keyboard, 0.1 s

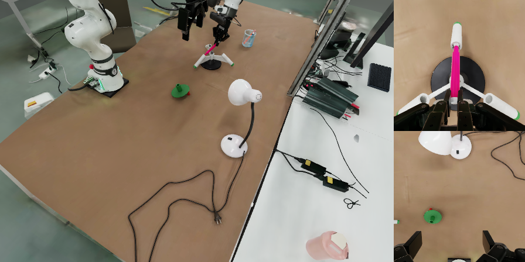R 9 365 677, 0 100 6, -47 5 -88, 88. L 178 740 1261, -27 93 -24, -66 0 75, 13. Camera 882, 5 81 59, 100 -7 0

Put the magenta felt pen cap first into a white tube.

L> a7 s7 i2 l2 x13
